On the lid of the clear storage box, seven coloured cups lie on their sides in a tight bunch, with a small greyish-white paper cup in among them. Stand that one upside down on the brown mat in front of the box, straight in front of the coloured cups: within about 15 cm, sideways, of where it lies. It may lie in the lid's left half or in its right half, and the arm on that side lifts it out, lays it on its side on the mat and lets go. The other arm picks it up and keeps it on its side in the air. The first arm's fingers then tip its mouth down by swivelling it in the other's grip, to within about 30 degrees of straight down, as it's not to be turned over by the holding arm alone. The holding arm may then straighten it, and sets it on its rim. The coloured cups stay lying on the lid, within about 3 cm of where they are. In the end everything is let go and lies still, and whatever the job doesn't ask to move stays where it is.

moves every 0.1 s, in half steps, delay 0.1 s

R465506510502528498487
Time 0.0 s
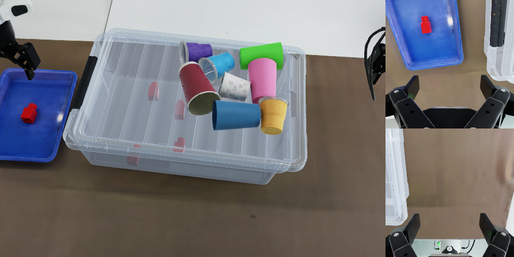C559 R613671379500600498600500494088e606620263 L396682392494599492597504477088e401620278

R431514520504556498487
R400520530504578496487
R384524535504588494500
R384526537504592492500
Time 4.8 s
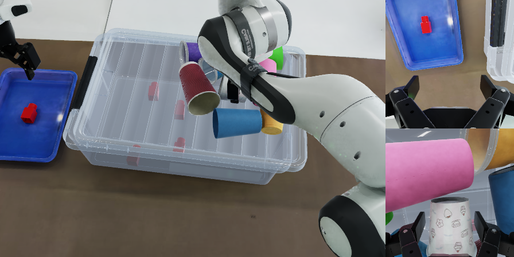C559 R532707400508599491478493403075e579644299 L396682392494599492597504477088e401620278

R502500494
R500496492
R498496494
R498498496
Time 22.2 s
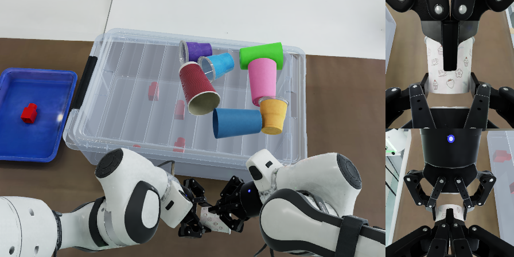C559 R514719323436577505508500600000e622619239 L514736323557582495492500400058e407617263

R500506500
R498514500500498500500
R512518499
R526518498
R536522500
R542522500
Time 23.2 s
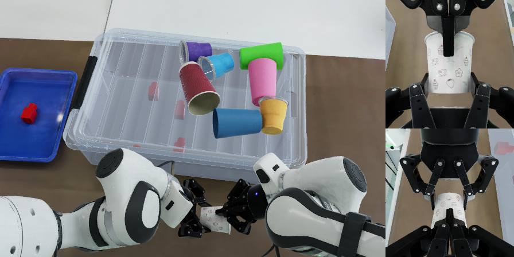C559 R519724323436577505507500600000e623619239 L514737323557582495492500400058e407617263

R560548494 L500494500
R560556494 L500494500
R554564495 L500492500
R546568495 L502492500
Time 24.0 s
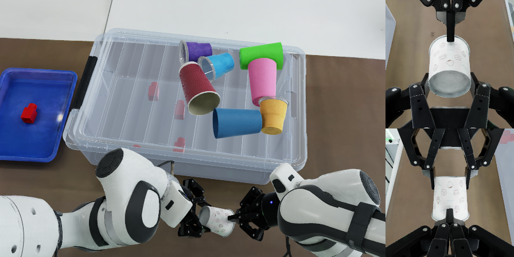C559 R527734322433574506508499600000e624619242 L513737324556582495492499400058e408617263

R498564500497496490500 L502492498
R496546502498496492500 L502492498
R494530502498496494500 L504492498
R492518504 L504492498
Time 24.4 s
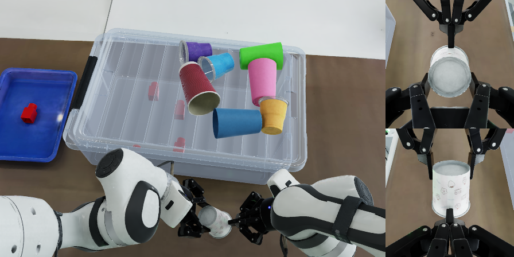C559 R527740322435576506508500600000e621619245 L513737324556583495492499400058e407617263

R492512504 L504492498
R492512504 L502494498
R492512504 L502496498
R492510502
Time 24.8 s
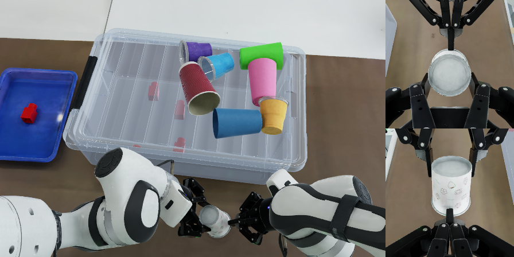C559 R527741322436576505508500600000e619618246 L513736324557582496492500400058e407617263

R494504502 L500502496
R494500502 L500504496
R496494500 L500506496
R496490500 L500506496
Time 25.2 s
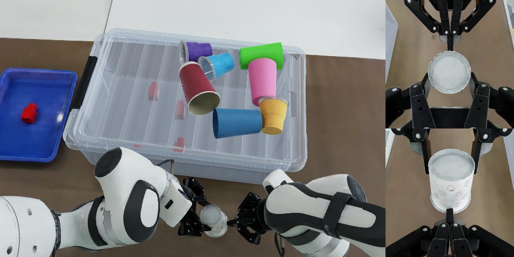C559 R527743322437578504507500600000e617618248 L514735324557582496492500400057e407617263

R496488500 L500506496
R498488500 L500506496
R498488500 L500506496
R498488500 L500506496
R498488500 L500506496
R528468498500500504540 L500506496
R560448496500500504540 L500506496
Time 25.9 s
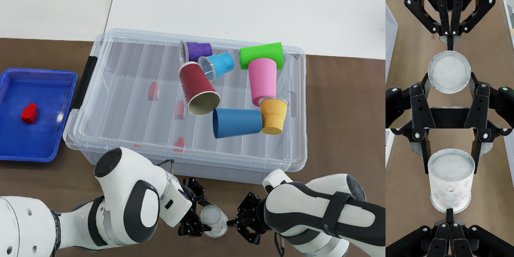C559 R527743322437578504507500600001e617618247 L514735324557582496492500400057e407617263

R586424493502500502540 L498528498501500514490
R604406492504504502540 L496550498502500528490
R603396478502504502540 L492564508502498530490
R592394469502506500540 L489574519502496528490
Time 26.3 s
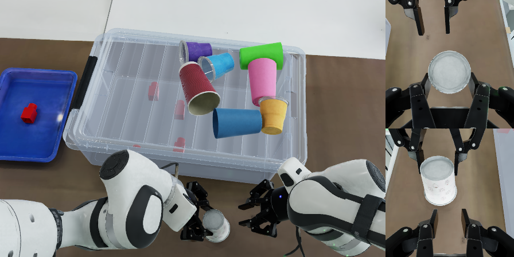C559 R535732325435576502504501600045e625620238 L515736320553584494490500401057e407617262

R582396469502506498537 L490572529503494520490
R576402471504506494524 L492566537503494516490
R557440475504506492512 L496552538505494512490
R539474484502506492500 L498538538505494510490
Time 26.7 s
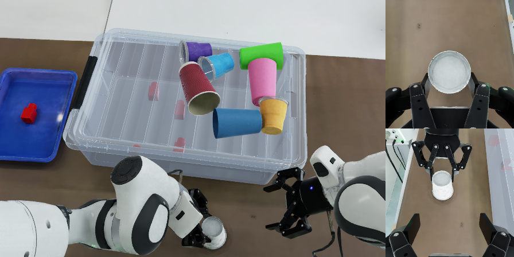C559 R545714323433574502504501600088e633626219 L514743318547588493489498401057e411618264

R525504488499506490500 L498528538504494508490
R520522493499506488500e491504483 L498524538506494508490
R520528495497506488500 L498524538506494506490
R522528495497506488500 L498524538504494506490
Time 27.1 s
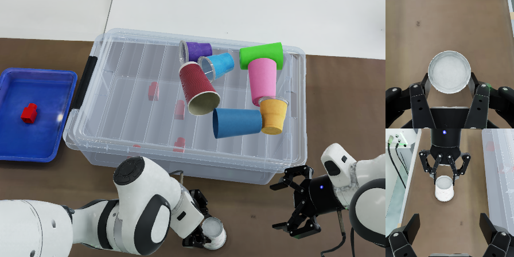C559 R546709321432573503504499600088e635629213 L514744319546588494489498401057e412618265

R520526497499504490500 L498524532502494506490
R516518497500504492500 L501518522502496506490
R508510500 L501512512
L496512506
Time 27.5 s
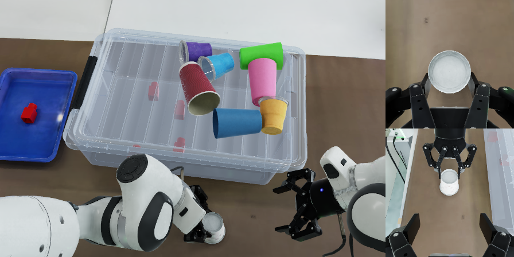C559 R549713321436577504506501600088e634629212 L514746323545589496492500400057e414618266

L494512504
L494512504
L494512504
L494512504
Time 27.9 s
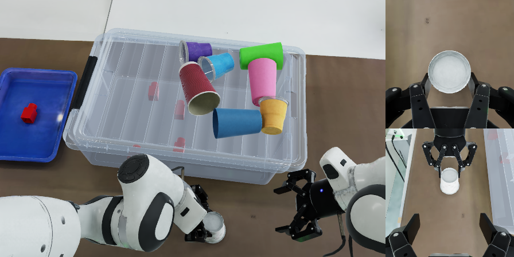C559 R549713321436577504507500600088e633629211 L514746323545589496492500400057e415618266

L494512504
L494512504
L494512504
L494510504
L494510504
L494510504500500502530
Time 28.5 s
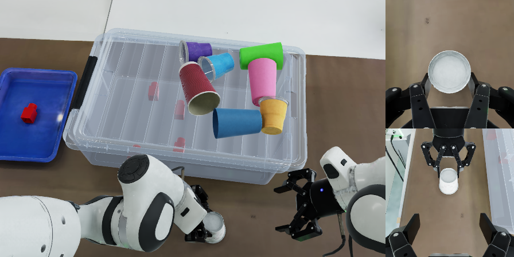C559 R549713321436577505507500600088e633629211 L514746323545589496492500400057e415619266

L494510504500500502530
L494510504500500502530
L496506502500500502521
L502494498500502498508
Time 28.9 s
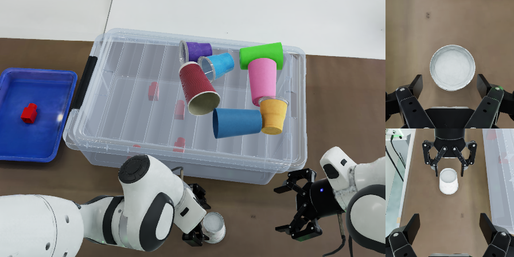C559 R549713321437577505507500600088e633629211 L513749324543590497493500400087e416619267

L506484496
L506482496
L504484494
L502488492
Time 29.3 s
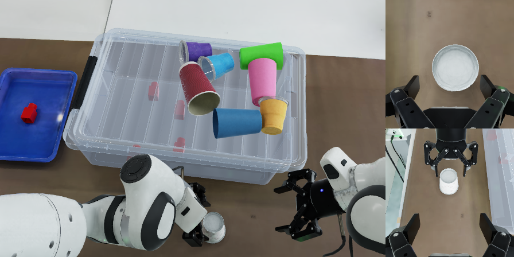C559 R549713321436577505507500600088e633629211 L513748324543590497492500400087e417619267

L499490490
L497492490
L497492490
L479474491
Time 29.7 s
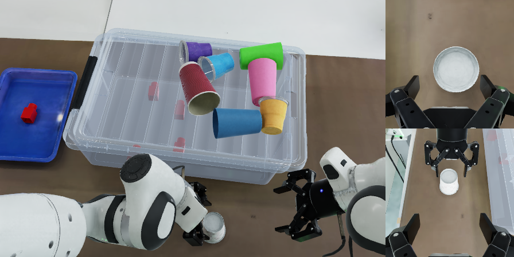C559 R549713321436577505507500600088e634629211 L514748325543590497492501400087e416619267

L461458492
L434432496
L406414502
L388402503
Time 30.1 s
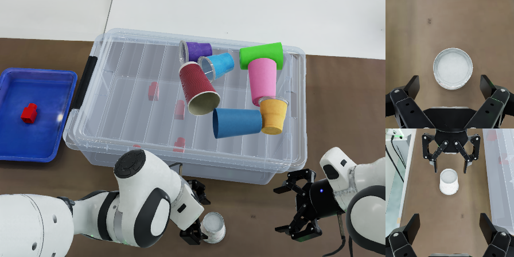C559 R549713321436577505507500600088e634629211 L510740324545589496490500401087e408618263

L380396501
L380398497500494504500
L382402497500494504500
L414436497500494504500
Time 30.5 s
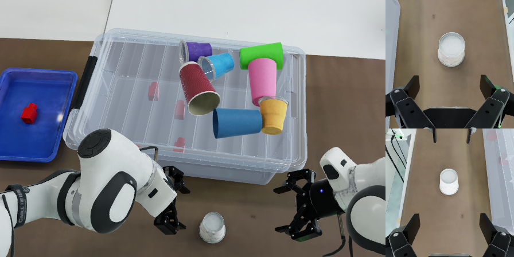C559 R549713321436577505507500600088e634629211 L496723325545589495489500401087e392617252

L442468497502494504500
L468498498502494506500
L480516499500496508500
L484518503500496508500
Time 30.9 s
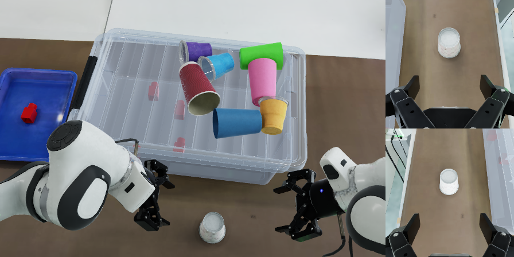C559 R549713321436577505507500600088e634629211 L490717325547588496490500401087e384619245

L486514505500496508500
L490510507500496506500
L494506506
L496504506
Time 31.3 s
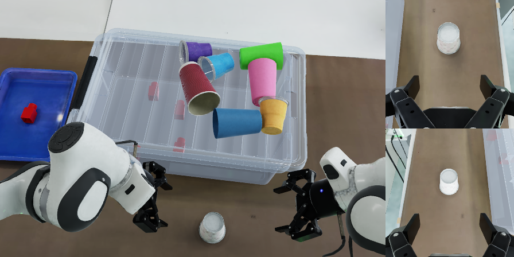C559 R549713321436577505507500600088e634629211 L489719324544590496491500400087e384619245

L498504506
L498504504
L500502504
L500502504
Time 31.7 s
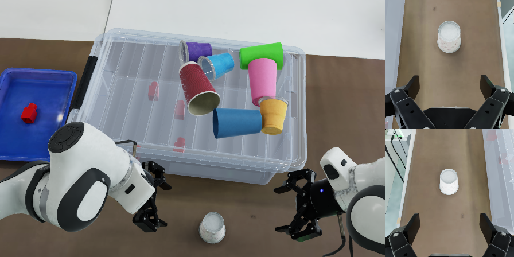C559 R549713321436577505507500600088e634629211 L488719325544590496492500400087e384619245

hold
hold
hold
hold
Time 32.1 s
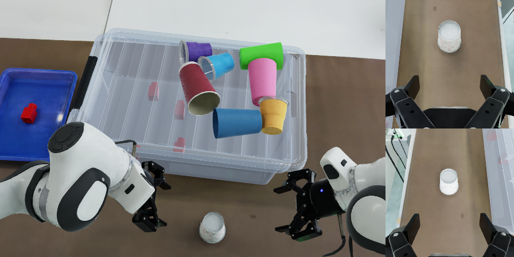C559 R549713321436577505507500600088e634629211 L488719325544590496492500400087e384619245

hold
hold
hold
hold
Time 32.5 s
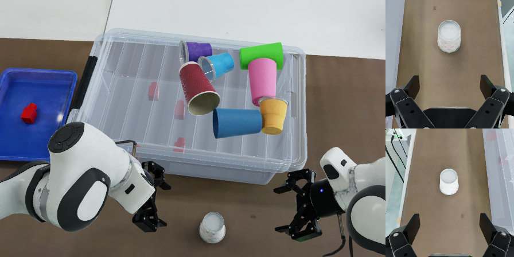C559 R549713321436577505507500600088e634629211 L488719325544590496492500400087e384619245

hold
hold
hold
hold
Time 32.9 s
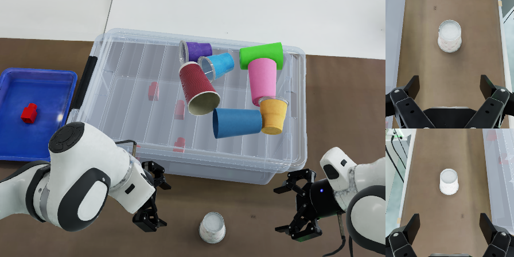C559 R549713321436577505507500600088e634629211 L488720325544590496492500400087e384619245

done
